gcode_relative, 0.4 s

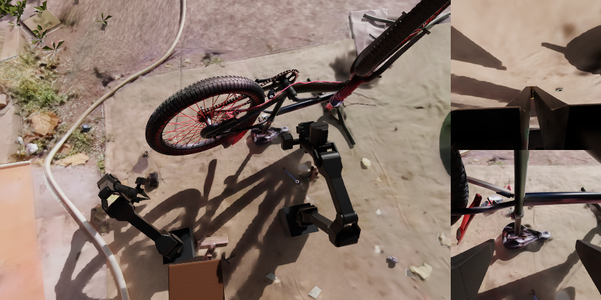R 353 -311 387, 76 0 -65, 0 -100 1, 86. L 267 456 35, -25 -55 -79, 90 -43 1, 2. Camera 20 64 1237, 34 -6 -94, -19 -98 0

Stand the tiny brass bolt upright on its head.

T2 G91 G1 X-1.9 Y4.5 Z-17.1 A-0.7 B0.7 C1.5 S0.0
